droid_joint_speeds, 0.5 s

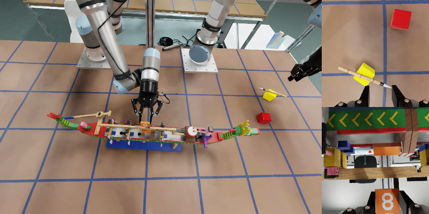R joints 124 -50 111 -223 -126 -169, 597 -8 204, 96 -6 -26, 7 100 0, 35. L joints -29 -94 -106 -70 90 61, 356 748 220, 0 0 -100, 1 -100 0, 33. Camera 816 17 706, -50 7 -86, 2 100 6

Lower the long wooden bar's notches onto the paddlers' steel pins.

[0.02, 0.02, -0.04, 0.02, -0.02, 0.01, 1.00, 0.00, 0.00, 0.00, 0.00, 0.00, 0.00, 0.62]
